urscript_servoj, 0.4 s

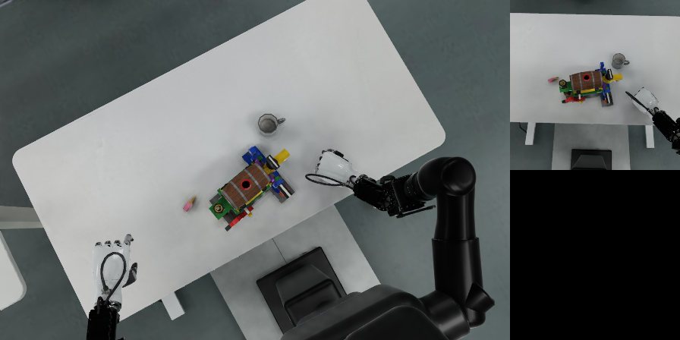R joints 88 -25 -58 100 -101 -26 -42, 365 -215 9, -10 14 -99, 81 59 0, 26, tips -67 133 179, -67 174 195, -65 125 143, -84 131 131, -103 137 120. L joints -22 78 -69 -94 97 -24 -15, 417 345 255, 3 -38 -93, 92 -35 18, 53, tips 38 103 195, 40 187 209, 45 124 155, 66 127 146, 87 134 139. Camera 343 54 1395, 9 -5 -99, -48 -88 0
servoj([1.5279, -0.4397, -1.0136, 1.7455, -1.7609, -0.4575, -0.7291]) # right
rq_move(182) # right
set_thumb([-0.067, 0.133, 0.179]) # right
set_index([-0.067, 0.174, 0.195]) # right
set_middle([-0.065, 0.125, 0.143]) # right
set_ring([-0.084, 0.131, 0.131]) # right
set_little([-0.103, 0.137, 0.120]) # right
servoj([-0.3915, 1.3670, -1.2096, -1.6444, 1.6879, -0.4123, -0.2652]) # left
rq_move(112) # left
set_thumb([0.038, 0.103, 0.195]) # left
set_index([0.040, 0.187, 0.209]) # left
set_middle([0.045, 0.124, 0.155]) # left
set_ring([0.066, 0.127, 0.146]) # left
set_little([0.087, 0.134, 0.139]) # left

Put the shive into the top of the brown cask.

servoj([1.6696, -0.5196, -1.0283, 1.8749, -1.7373, -0.4124, -0.6987]) # right
rq_move(255) # right
rq_move(99) # left
set_thumb([0.038, 0.104, 0.195]) # left
